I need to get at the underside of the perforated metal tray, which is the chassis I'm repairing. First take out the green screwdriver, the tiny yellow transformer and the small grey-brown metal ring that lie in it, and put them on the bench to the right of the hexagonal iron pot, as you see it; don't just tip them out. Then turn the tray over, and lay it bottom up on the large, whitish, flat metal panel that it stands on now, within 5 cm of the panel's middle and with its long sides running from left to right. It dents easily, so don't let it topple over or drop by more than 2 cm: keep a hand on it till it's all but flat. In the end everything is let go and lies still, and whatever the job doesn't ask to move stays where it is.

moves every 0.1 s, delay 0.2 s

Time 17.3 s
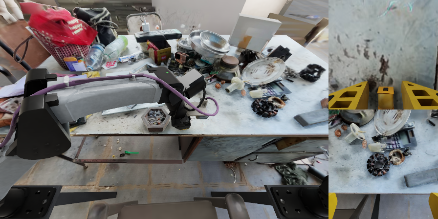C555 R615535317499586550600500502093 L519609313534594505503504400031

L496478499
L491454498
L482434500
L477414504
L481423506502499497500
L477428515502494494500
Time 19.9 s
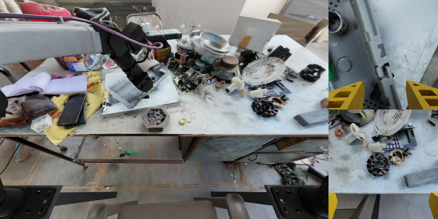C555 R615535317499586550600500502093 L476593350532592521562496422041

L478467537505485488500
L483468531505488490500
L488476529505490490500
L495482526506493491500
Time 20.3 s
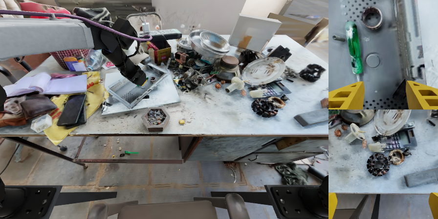C555 R615535317499586550600500502093 L468592358533591525573493432041

L498487526506494491500
L498490522505495493500
L499496519503497494500
L500500516502498495500
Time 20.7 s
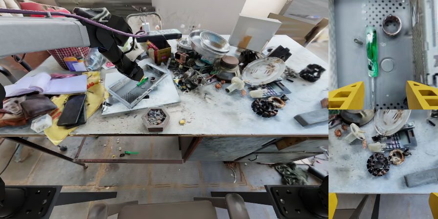C555 R615535317499586550600500502093 L466591363534589530577492437041

L501501514502499495500
L501498514503499495500
L501495515504499495500
L500497514503499495500
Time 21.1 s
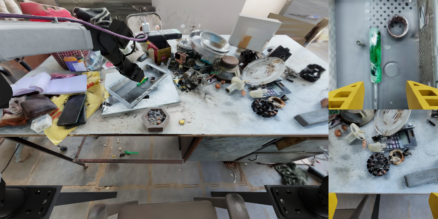C555 R615535317499586550600500502093 L466595365534589530578491438041

L500501513502499496500
L499500511502499496500
L498497510502499496500
L498493510502499496500
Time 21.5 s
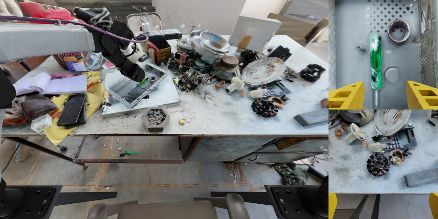C555 R615535317499586550600500502093 L467596366535588531578491438041

L498491510502499496500
L498490510502499496500
L498491510502499496500
L498491510502499496500
L498490510502499496500
L498491510502499496500
L498491510502499496500
L498490510502499496500
L498490510502499496500
L498491510502499496500
L498491510502499496500
L498491510502499496500
L498490510502499496500
L498491510502499496500
L499491509502499496500
L501491508502499496500
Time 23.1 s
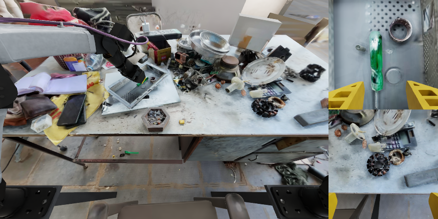C555 R615535317499586550600500502093 L466597367535588531578491438041

L501491508502500496500
L501491507502500496500
L501491507502500496500
L500491507502500497500
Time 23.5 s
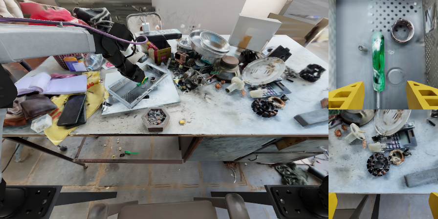C555 R615535317499586550600500502093 L466597367535588532579491439041

L500492507502500497500
L500492507502500497500
L500492507502500497500
L500492507502500497500
L500492507502500497500
L500492506502500497500
L500493505
L501493504
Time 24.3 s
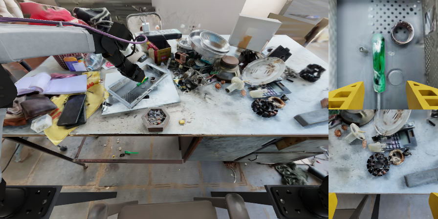C555 R615535317499586550600500502093 L466597368536588532579490439041

L502494502
L502494502
L502494502
L503503505
L504511508501500500500
L505516510
L504516510
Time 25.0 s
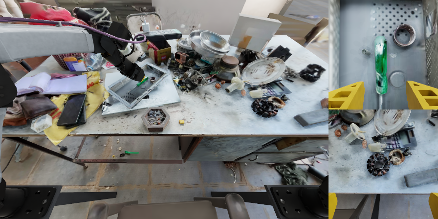C555 R615535317499586550600500502093 L466597369537587532579489439041

L504507510
L505499510504499498500
L505496511504499498500
L505498510504499498500
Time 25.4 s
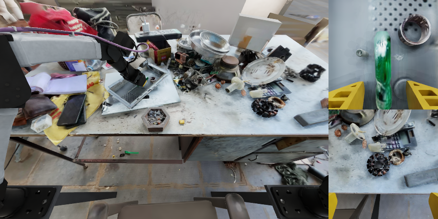C555 R615535317499586550600500502093 L466605369536588530579489439041

L504502508
L504504507
L504505506
L503503505
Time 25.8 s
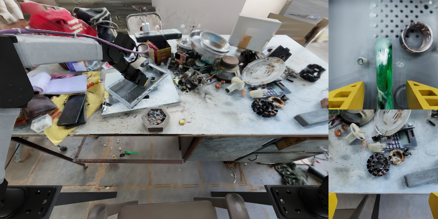C555 R615535317499586550600500502093 L467606371537587532579489439041

L502501504
L501501502
L501501502
L501501502
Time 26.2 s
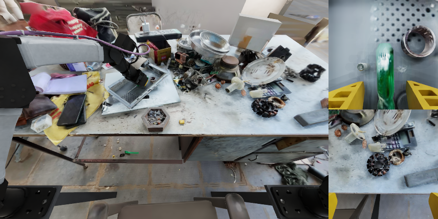C555 R615535317499586550600500502093 L468606372538586533579489439041

hold
hold
hold
hold
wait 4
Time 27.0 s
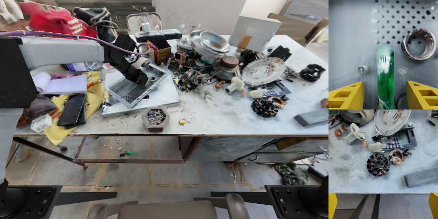C555 R615535317499586550600500502093 L468606373538586534579489439041

hold
L499501499500500501460
L499501499500500501460
L499500499500500501483
